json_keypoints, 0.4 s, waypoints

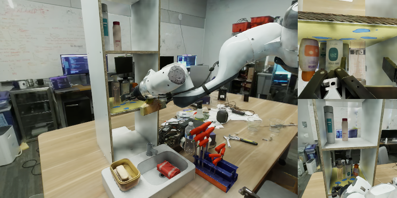R 744 94 381, 89 9 -44, -11 99 -1, 59. Camera 73 432 596, 79 -55 -28, -57 -82 0
{"arm": {"points": [636.7, 83.2, 433.6, 748.1, 54.7, 381.4, 739.8, 133.0, 380.3]}}

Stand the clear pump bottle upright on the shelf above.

{"arm": {"points": [679.8, 91.3, 426.7, 792.3, 66.2, 375.2, 782.7, 143.6, 375.7]}}
